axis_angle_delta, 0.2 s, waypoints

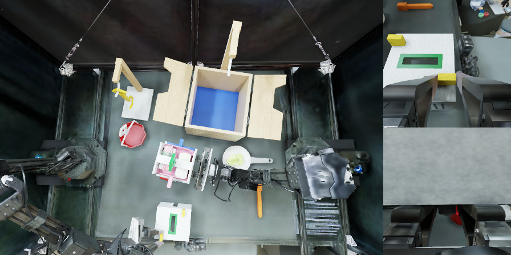R 1 61 155, 24 96 15, 97 -24 -1, 22. L -256 121 126, -4 -78 -62, -100 7 -2, 23. Camera -1 1 881, 17 2 -98, 0 -100 -2

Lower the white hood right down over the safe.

right position: -0.1 0.0 0.0; rotation: 0.07 0.50 0.86 0.5; gripper: 0.0
left position: 0.4 -0.1 3.5; rotation: -0.11 0.89 0.44 1.3; gripper: 0.0
